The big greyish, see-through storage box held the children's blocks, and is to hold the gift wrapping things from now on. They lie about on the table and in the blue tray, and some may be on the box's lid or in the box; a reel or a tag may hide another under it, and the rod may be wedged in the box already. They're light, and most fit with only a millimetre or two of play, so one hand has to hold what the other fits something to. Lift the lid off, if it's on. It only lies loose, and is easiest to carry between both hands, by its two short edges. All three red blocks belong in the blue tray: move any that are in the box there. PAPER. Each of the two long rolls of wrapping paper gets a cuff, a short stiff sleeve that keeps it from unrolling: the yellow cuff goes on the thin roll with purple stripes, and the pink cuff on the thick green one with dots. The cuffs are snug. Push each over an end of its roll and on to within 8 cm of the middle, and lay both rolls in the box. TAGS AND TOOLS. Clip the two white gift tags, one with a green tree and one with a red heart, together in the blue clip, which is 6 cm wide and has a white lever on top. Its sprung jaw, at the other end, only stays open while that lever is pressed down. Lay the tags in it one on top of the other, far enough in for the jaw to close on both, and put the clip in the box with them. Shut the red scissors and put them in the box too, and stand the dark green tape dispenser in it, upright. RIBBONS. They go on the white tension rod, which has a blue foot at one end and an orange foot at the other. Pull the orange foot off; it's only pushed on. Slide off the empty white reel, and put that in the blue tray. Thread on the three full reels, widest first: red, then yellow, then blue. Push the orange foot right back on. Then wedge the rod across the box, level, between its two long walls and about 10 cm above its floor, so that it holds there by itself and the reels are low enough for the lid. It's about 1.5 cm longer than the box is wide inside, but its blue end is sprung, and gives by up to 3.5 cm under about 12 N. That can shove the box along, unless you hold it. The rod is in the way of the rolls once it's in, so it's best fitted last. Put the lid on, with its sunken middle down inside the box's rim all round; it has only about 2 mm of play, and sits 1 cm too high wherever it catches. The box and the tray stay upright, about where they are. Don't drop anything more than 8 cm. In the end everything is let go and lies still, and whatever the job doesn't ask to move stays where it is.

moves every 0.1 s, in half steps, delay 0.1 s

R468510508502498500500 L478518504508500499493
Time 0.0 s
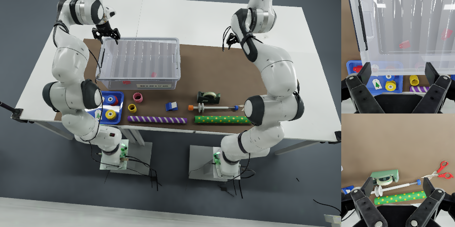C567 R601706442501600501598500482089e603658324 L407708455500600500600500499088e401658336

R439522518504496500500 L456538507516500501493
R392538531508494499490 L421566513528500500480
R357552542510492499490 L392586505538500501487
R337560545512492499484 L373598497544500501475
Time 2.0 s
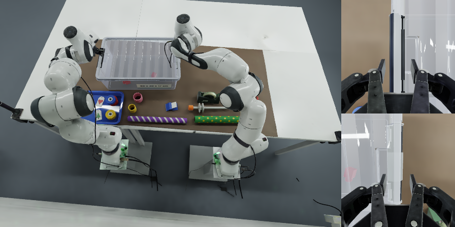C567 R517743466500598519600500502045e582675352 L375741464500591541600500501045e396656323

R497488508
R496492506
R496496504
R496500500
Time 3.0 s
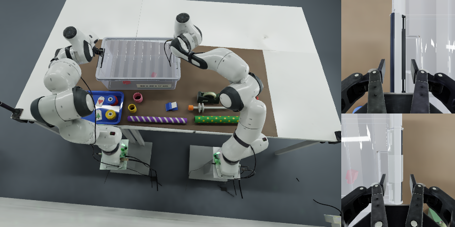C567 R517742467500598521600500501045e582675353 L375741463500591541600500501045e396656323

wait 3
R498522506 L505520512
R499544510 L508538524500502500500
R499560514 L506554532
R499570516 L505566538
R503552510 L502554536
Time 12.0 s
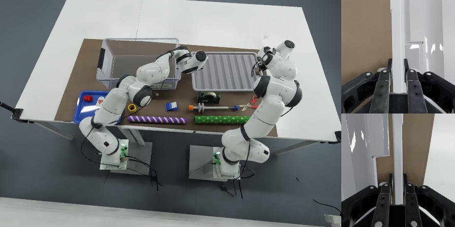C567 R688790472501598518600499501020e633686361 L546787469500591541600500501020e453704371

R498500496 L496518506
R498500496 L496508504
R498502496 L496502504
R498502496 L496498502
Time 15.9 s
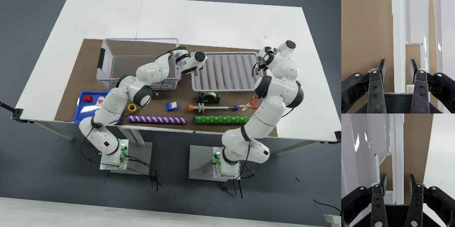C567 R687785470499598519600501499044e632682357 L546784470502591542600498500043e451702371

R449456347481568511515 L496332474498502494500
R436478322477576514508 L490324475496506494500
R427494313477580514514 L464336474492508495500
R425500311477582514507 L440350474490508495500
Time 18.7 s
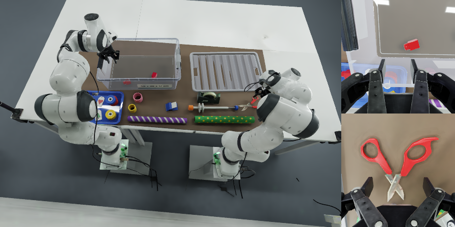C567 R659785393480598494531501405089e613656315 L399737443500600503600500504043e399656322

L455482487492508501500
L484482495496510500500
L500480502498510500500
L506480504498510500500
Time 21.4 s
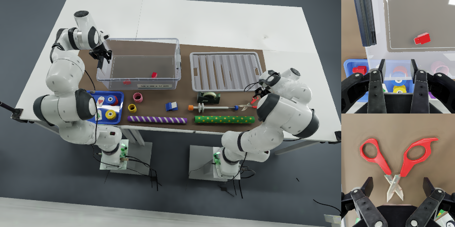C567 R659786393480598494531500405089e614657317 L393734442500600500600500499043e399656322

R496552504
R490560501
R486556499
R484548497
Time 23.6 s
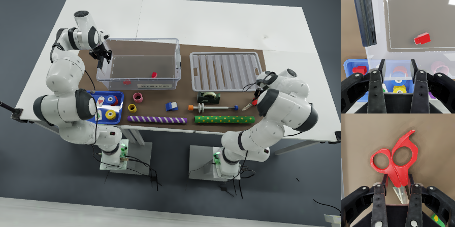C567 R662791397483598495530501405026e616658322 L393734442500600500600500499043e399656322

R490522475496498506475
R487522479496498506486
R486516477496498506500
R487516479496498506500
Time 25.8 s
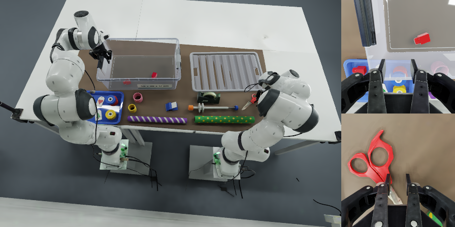C567 R663792394481598493529499404043e616658322 L393734442500600500600500500043e399656322

R486514497500496502540
R490510501502496502533
R494504504504496500520
R499498508504498500506
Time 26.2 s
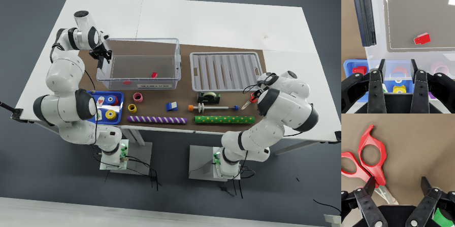C567 R661794393480598491530498405088e616658322 L393734442500600500600500500043e399656322

R500494506
R500492504
R500492504
R500492502
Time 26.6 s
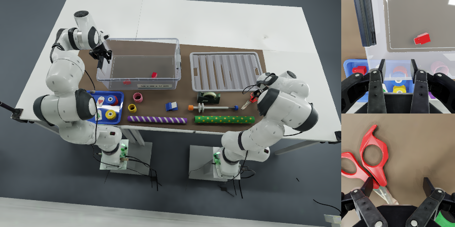C567 R661794394481598492531498405089e616658323 L393734442500600500600500500043e399656322

R500492502
R500494500
R502494500
R506472502
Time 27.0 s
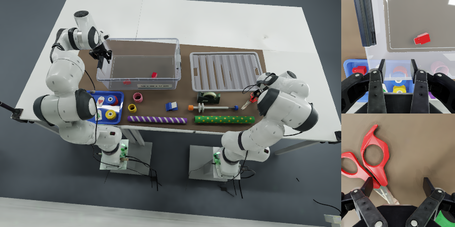C567 R661794394480598493531499405089e616658322 L393734442500600500600500500043e399656322

R510454501
R514434501
R514422499
R516424497
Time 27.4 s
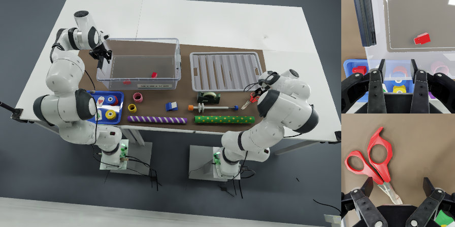C567 R662788396480598495530501405089e615658320 L393734442500600500600500500043e399656322

R516430493
R515454489
R513476487494500498500
R511492483492500497500
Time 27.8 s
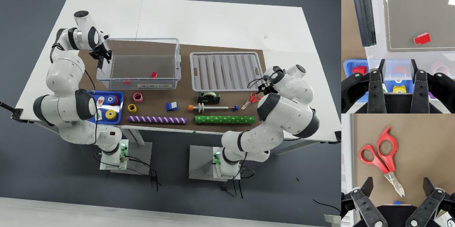C567 R663779397479598497530503405089e614657316 L393734442500600500600500499043e399656322

R511500483492500497500
R511500483492500497500
R511500483492500497500
R509500487492500499500
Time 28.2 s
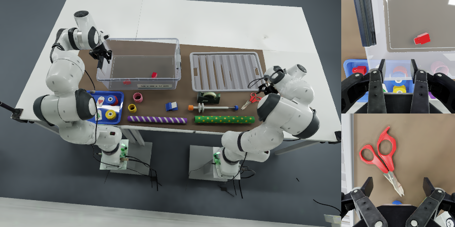C567 R663779396479598495531502405089e613657315 L393734442500600500600500499043e399656322

R508500493494502498500
R504500498
hold
hold
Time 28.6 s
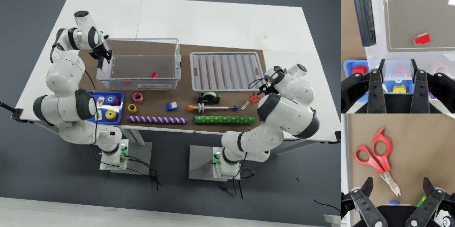C567 R664779395480598493531500405089e614657315 L393734442500600500600500499043e399656322

R500502504
R500502504
R500504504
R500504504
R498504502
hold
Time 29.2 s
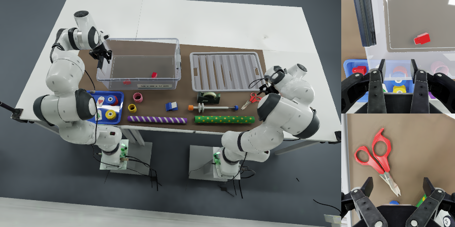C567 R664779395480598493530499405089e614657315 L393734442500600500600500499043e399656322

hold
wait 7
R491498515502486500500
R484498527502472500500
R473508540502456500500
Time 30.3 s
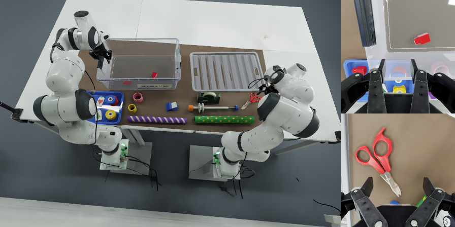C567 R663779396480598492534499406089e614657317 L393734442500600500600500499043e399656322

R467518546500446500500
R472536532500458500500
R483548517500472502500
R498540506500484502500
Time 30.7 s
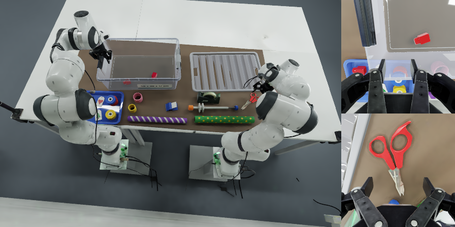C567 R657781402482598489551499414089e614657320 L393734442500600500600500499043e399656322

R506526500502490500500
R506512500502494500500
R506504502504494500500
R504500500504494500500
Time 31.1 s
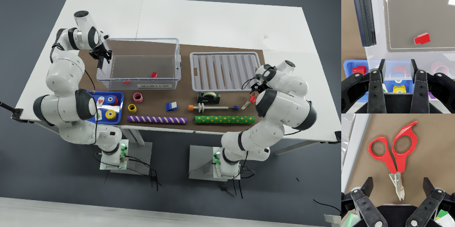C567 R657785402483598487552498415089e615658323 L393734442500600500600500499043e399656322

R504500500504494500500
R504502500
hold
R502502496
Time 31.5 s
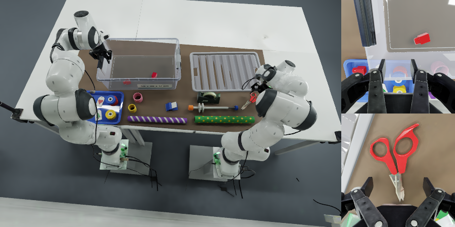C567 R658785402483598488554499416089e615658323 L393734442500600500600500499043e399656322

R502502494
R500502494
R500502496
hold
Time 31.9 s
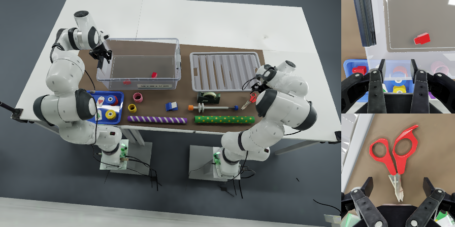C567 R658785402483598488555499416089e615658323 L393734442500600500600500499043e399656322

hold
R496498500
R496498500
hold
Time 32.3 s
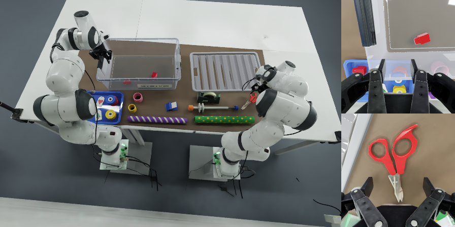C567 R658785402483598488555499416089e615658323 L393734442500600500600500499043e399656322

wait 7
R500518502
R502538502500498502500
R500552502
R498562502
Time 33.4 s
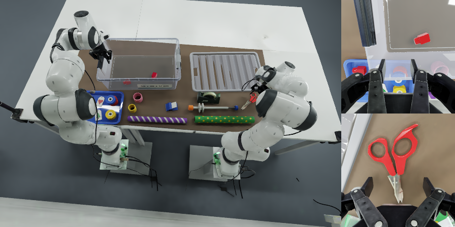C567 R658787401484598489555500417089e615658323 L393734442500600500600500499043e399656322

R496562504
R496560506
R496550506
R499542508
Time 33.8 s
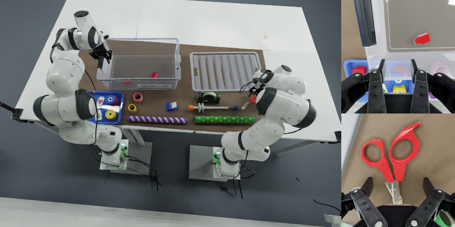C567 R657794400484598489555499417089e616659326 L393734442500600500600500499043e399656322

R499528508
R501520510
R501516510
R501514510
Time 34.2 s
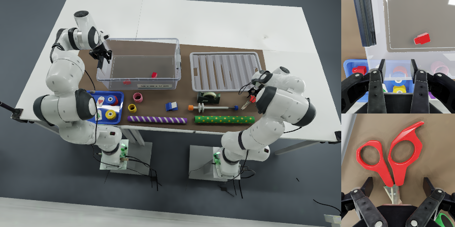C567 R657796400484598488555499417089e616660327 L393734442500600500600500499043e399656322

R501514510
R501514510
R503510510500500502495
R507506510498500502495
R500500500500500500500
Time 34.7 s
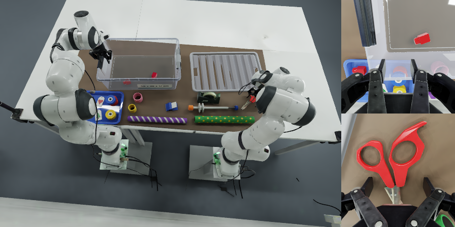C567 R657796401483598489555500417084e616660328 L393734442500600500600500499043e399656322

R500500500500500500505
R498500500500500500505
R498500500500500500505
hold
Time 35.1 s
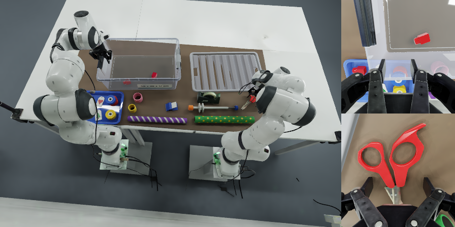C567 R657796401483598489555501417089e616660328 L393734442500600500600500499043e399656322

hold
R500500500500500500460
R500500500500500500460
R500500500500500500460
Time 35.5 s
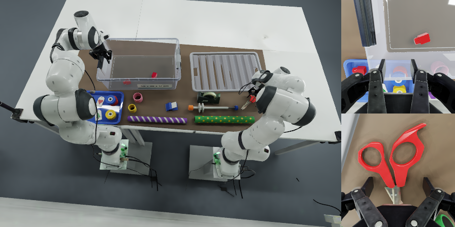C567 R658795401483598489555501417072e616660327 L393734442500600500600500499043e399656322

R500500500
R500500500500500500518
R500502500500500500524
R500502500500500500523
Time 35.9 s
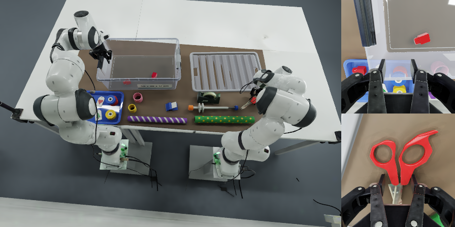C567 R658794401483598490555501417063e616659326 L393734442500600500600500499043e399656322

R500502500500500500509
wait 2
R500496498
R502492496
R502492496
R502492496
R502492496500500500477
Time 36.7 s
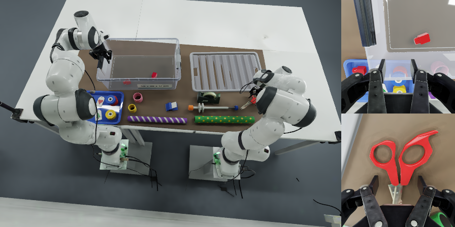C567 R658794401483598490555501417072e616659326 L393734442500600500600500499043e399656322

R502492496500500500477
R502492496500500500478
R502492496500500500495
R498494496
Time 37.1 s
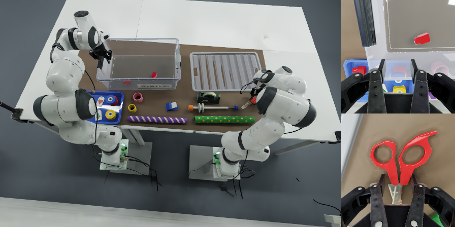C567 R659794401483598490555501416049e616659326 L393734442500600500600500499043e399656322

R498494496
R498494496
R498494496
R498496496
R498498496
hold
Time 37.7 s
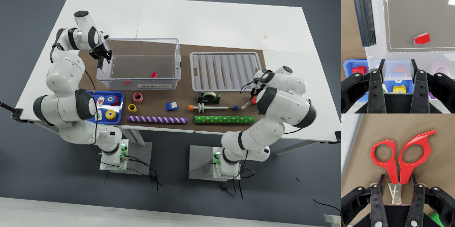C567 R658793401483598490555501416048e616659326 L393734442500600500600500499043e399656322

hold
hold
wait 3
R502500502500500500460
R502500502500500500460
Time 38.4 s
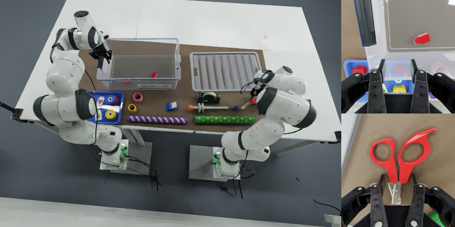C567 R658793400483598490555501416047e616659325 L393734442500600500600500499043e399656322

R502500502500500500460
R500500502500500500463
R500500502500500500463
R500500502500500500463
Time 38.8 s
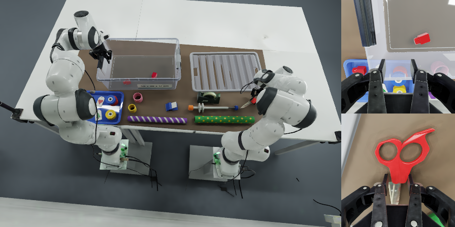C567 R658793400483598490555501416037e616659325 L393734442500600500600500499043e399656322

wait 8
R500478502
R500456502
R500440502
R502430500
R502446498
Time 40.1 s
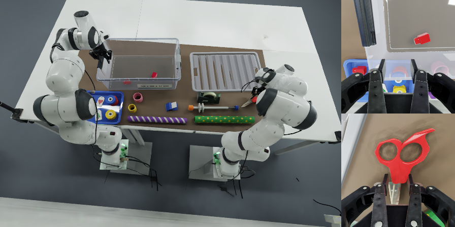C567 R658787401482598491555502417037e615658323 L393734442500600500600500499043e399656322

R504468496
R504488494
R506500494
R506502494496502496490
